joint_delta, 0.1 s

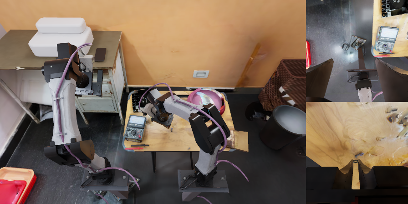R joints 36 100 67 -51 0 -30, 253 -67 50, 9 7 -99, 91 -40 6, 10. L joints 10 85 111 -88 6 11, 273 269 312, 48 -1 -88, -3 -100 -1, 87. Camera -178 -24 905, 57 4 -82, 2 -100 -3

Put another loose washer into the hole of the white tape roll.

R398621680439497514490
